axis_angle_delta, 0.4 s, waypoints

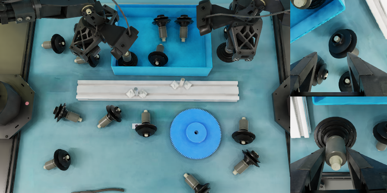R 145 -217 153, -1 -1 -100, 100 -2 -1, 26. L 155 152 124, -1 2 -100, -84 54 2, 35. Camera -184 3 801, 27 3 -96, 1 -100 -2

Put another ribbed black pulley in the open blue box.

right position: 0.6 7.3 1.1; rotation: 0.97 -0.14 -0.21 1.2; gripper: 0.0
left position: 0.4 7.0 -1.8; rotation: -0.02 -0.02 1.00 32.2; gripper: 3.4
